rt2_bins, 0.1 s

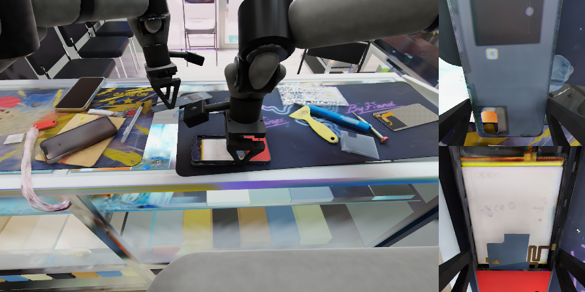R 378 14 18, 1 4 -100, 100 3 1, 76. L 543 186 24, -24 -10 -97, -90 -35 26, 71. Base. Camera 65 62 356, 68 -1 -73, -2 -100 0

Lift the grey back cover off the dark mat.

0 128 128 128 128 128 128 68 128 128 128 128 128 128 69 128 128 128
